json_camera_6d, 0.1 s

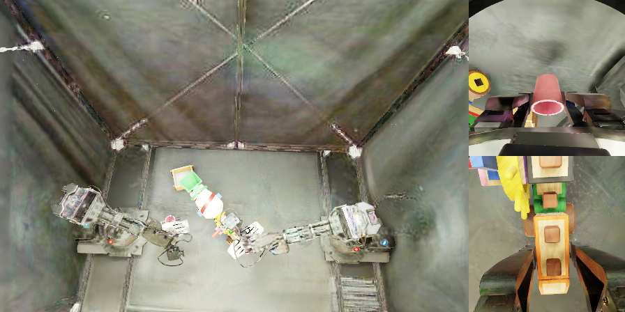R 23 329 1102, -21 20 96, 72 -63 29, 31. L -265 275 1166, -15 -4 99, -97 22 -14, 37. Camera 1244, 2 -44 -90
{"right": {"position": [0.023, 0.329, 1.102], "rotation": [-0.661, -0.750, 0.012, 0.720, -0.630, 0.292], "gripper": 0.031}, "left": {"position": [-0.265, 0.275, 1.166], "rotation": [0.212, 0.975, 0.073, -0.965, 0.220, -0.141], "gripper": 0.037}}

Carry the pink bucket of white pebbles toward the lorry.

{"right": {"position": [0.023, 0.330, 1.102], "rotation": [-0.662, -0.750, 0.012, 0.719, -0.630, 0.292], "gripper": 0.000}, "left": {"position": [-0.247, 0.276, 1.175], "rotation": [0.203, 0.976, 0.082, -0.970, 0.212, -0.120], "gripper": 0.000}}
